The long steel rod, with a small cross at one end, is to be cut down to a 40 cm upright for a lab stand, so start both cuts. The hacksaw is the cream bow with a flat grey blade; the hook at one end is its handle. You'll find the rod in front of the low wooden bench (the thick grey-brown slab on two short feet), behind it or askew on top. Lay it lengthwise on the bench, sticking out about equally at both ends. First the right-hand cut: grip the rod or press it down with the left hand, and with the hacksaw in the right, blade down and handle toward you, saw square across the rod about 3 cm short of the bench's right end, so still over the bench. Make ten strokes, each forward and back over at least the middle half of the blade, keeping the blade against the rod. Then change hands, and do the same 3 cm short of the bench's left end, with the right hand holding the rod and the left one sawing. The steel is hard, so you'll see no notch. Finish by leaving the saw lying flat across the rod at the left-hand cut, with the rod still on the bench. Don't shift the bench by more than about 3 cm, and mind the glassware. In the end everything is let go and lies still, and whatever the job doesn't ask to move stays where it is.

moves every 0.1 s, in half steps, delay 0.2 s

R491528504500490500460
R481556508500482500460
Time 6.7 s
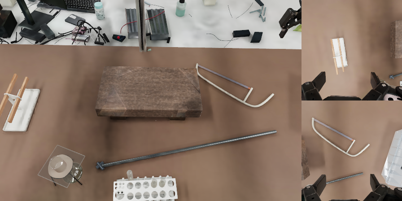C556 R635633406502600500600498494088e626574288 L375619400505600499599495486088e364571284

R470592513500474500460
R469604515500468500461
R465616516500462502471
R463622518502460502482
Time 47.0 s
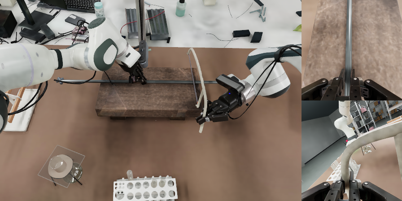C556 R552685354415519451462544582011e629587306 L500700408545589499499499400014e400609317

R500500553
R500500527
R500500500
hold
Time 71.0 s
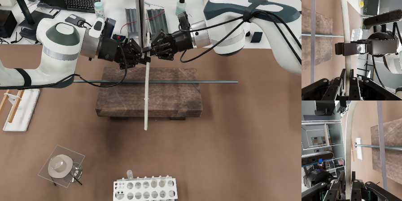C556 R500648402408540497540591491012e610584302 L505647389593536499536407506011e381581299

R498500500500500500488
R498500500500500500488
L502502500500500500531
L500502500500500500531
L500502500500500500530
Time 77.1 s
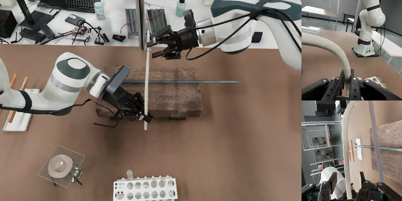C556 R508645403408539498539592490050e613582300 L507668341583532455460477411012e380581299

R524508497519482494500 L423488533494500499490
R489532498531472491500 L414488538492500500490
R459550501536468488486 L403486542492500500490
R458550505536470488486 L397484543492500500490
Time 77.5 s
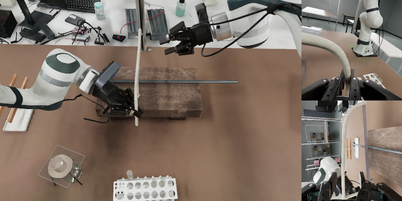C556 R515645403410543493543590508050e615582299 L493666348584530454461474412012e376580299

R466544505536470488489 L395486546492502500490
R466544505538468487500 L401486544492502500490
R462548506538468487500 L415486539492502500490
R462546506536468488500 L422490538492500500490
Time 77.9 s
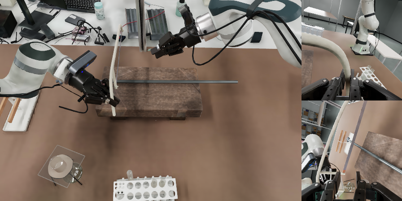C556 R507654404417554487545579542036e610588306 L472663357584527452461469413012e370579300

R464546504536468488500 L433492531494500499490
R466546505538470487500 L441492528494500499490
R466546505538470487500 L454492523
R464548504536468488500 L461494519496502501490
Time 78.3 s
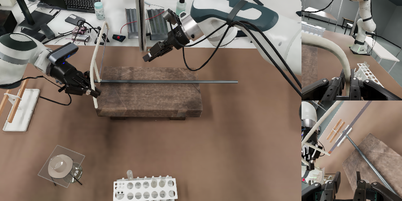C556 R500662406424564486538560571036e605595311 L457661364584524452461465415012e365580302

R464548506536468488500 L482498510
R465548508539470489500 L495500505
R466546505537470490500 L504502501
R466544503536470488500 L504502501
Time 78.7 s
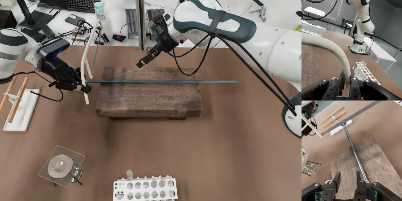C556 R494671407433573490523534591036e599600313 L452660366584524451461464416012e363581303

R471548507532474489500
R472550504528476490500
R478558501523480493500
R482562504521482493500
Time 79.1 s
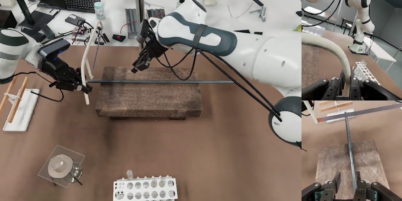C556 R487679408440580496506510599036e593604313 L452660366584524451461463416012e363581303

R490560500511490495500
R495552497503496497500
R500530498
R502514498
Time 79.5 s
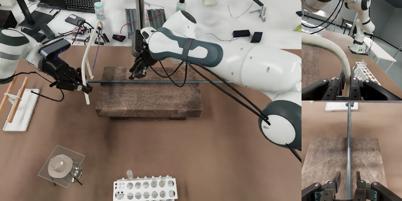C556 R485690409443582499499501600036e591608314 L452660366584524451461463416012e363581303

R496502493
R498502492
R498506492
R499506494
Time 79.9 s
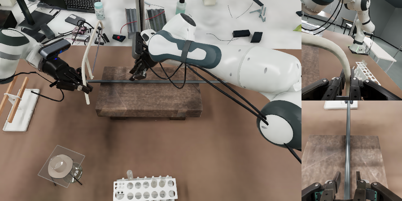C556 R485691409442582499499501600036e590609315 L452660366584524451461463416012e363581303

R499502496
hold
hold
hold
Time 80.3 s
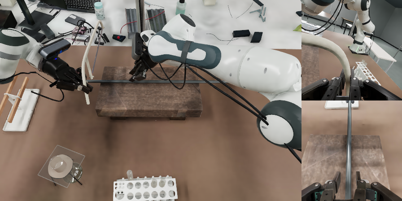C556 R485692409443582499499501600036e590609315 L452660366584524451461463416012e363581303

R500508498
R500512498
R500512498
R498512500
R498512500502502500500
R498512500
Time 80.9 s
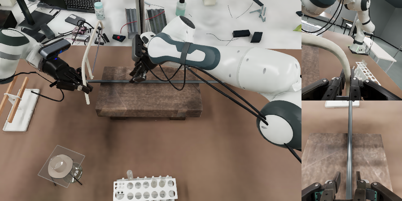C556 R485694408443582498498501600036e590609315 L452660366584524451461463416012e363581303

R498512498
R500512498
R500510502
R498512502
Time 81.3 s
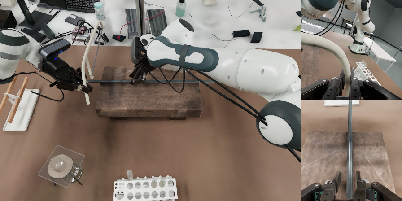C556 R485696407443582499499500600036e590610315 L452660366584524451461463416012e363581303

R498514502
R498510502
R498508502
R498506502
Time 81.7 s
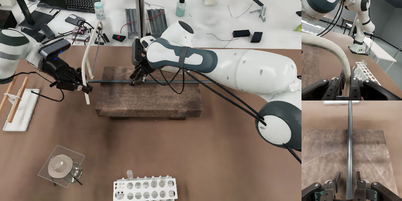C556 R485698408443582499499500600036e590610315 L452660366584524451461463416012e363581303

R498508502
R498508502
R498506502
R498506500
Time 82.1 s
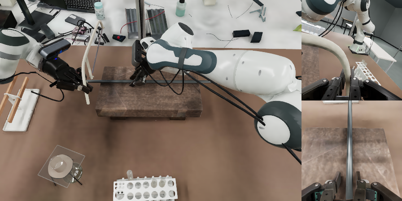C556 R485700408443582500499500600036e590611315 L452660366584524451461463416012e363581303

R498510500
R498512500
R498514500
R498518500
R500500500
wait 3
R500500500500500500464
R500500500500500500464
R500500500500500500467
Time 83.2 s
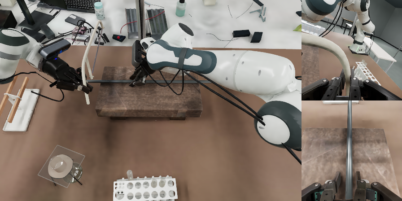C556 R485699408443582500499500600033e590611315 L452660366584524451461463416012e363581303

R502500500500500500477
R502500498500500500486
R502500498500500500486
R500500498500500500486
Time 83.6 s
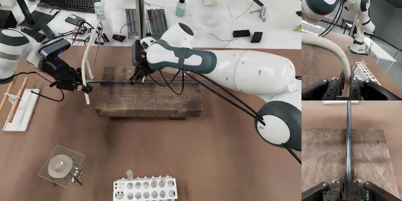C556 R485699408443582500499500600014e590611315 L452660366584524451461463416012e363581303

R500500500
hold
L506516501
L514532499500498498490
L522548499
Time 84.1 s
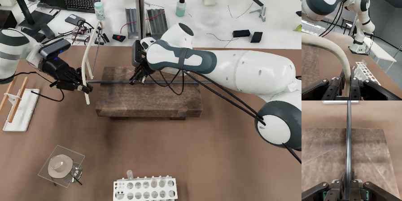C556 R485699408443582500499500600014e590611315 L452661366584524451461463416012e363582304

L526550496497498497490
L524546499
L524546499
L520542500
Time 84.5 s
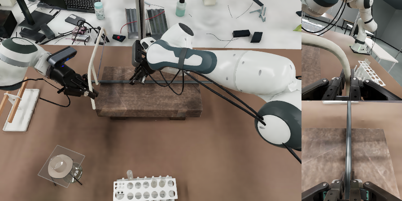C556 R485699408443582500499500600014e590611315 L457671366585521451461462416012e364585308

L520536498500500498490
L510530500
L502530502
L498526500
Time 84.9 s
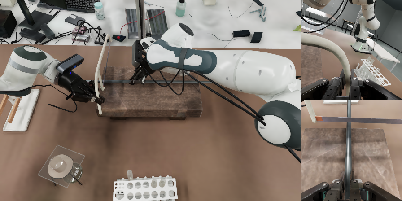C556 R485699408443582500499500600014e590611315 L461679366585521452461462416012e365589313

L498524498
L498522498
L498522498
L500512498
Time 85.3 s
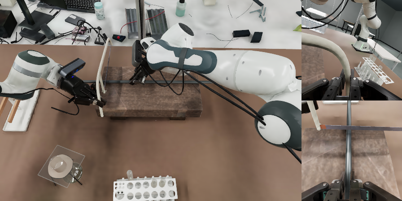C556 R485699408443582500499500600014e590611315 L461684366585521452461462416012e365592315

L500504498
hold
hold
hold
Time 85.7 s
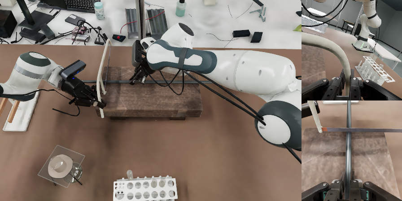C556 R485699408443582500499500600014e590611315 L461686366585521452461463416012e365593316

L498508498
L498512498
L500512498
L500510500
L500506500
L500506500
L500506500
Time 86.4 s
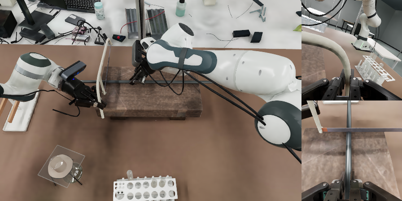C556 R485699408443582500499500600014e590611315 L461687365585521451461463416011e365593316

L500506500
L500506500
L498504500
L498502502
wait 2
L499500478
L499498451498500500490
L499490394496500501490
